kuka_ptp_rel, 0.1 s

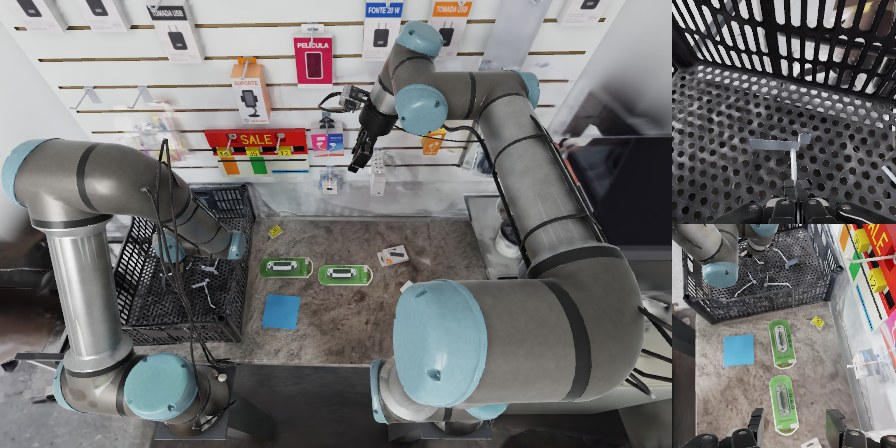R joints 91 -93 94 -92 -71 -258, 469 -75 535, 1 32 -95, 98 -18 -5, 52. L joints 84 -53 127 -149 -65 -298, 414 506 70, -20 44 -87, 94 32 -6, 4. Camera -128 -32 1162, 55 0 -83, 0 -100 0

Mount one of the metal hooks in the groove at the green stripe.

R: GRIP(51.8)
L: PTP_REL {A1 2.01, A2 -2.43, A3 -0.83, A4 0.42, A5 -5.53, A6 4.55}
L: GRIP(0.0)
